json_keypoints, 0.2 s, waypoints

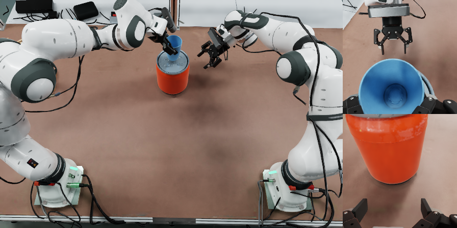R 616 -149 105, -26 70 -67, 94 34 -1, 88. L 550 6 295, 17 -56 -81, -96 -29 0, 76. Camera -234 2 1144, 45 1 -89, 2 -100 0
{"right": {"points": [647.6, -232.7, 185.3, 565.3, -167.3, 106.0, 667.1, -130.2, 105.0]}, "left": {"points": [530.5, 72.4, 392.2, 504.4, -8.5, 294.8, 596.5, 19.6, 294.4]}}

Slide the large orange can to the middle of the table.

{"right": {"points": [648.0, -232.1, 185.1, 565.6, -167.0, 105.6, 667.4, -129.8, 104.6]}, "left": {"points": [529.8, 71.2, 382.5, 522.5, -4.5, 285.4, 576.5, 11.7, 285.1]}}
